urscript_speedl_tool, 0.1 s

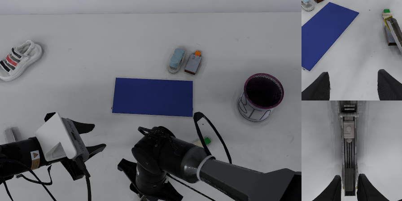R -8 833 180, -8 99 -14, 84 -1 -55, 14. L -120 748 277, 73 54 42, 49 0 -87, 44. Camera 868, 0 90 44, 100 0 0

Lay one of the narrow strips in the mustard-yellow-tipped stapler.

speedl(in_tool([-0.012, -0.001, -0.016, 0.00, 0.00, 0.00]), a=5) # right
rq_move(216) # right
speedl(in_tool([0.000, 0.000, 0.000, 0.00, 0.00, 0.00]), a=5) # left
rq_move(129) # left
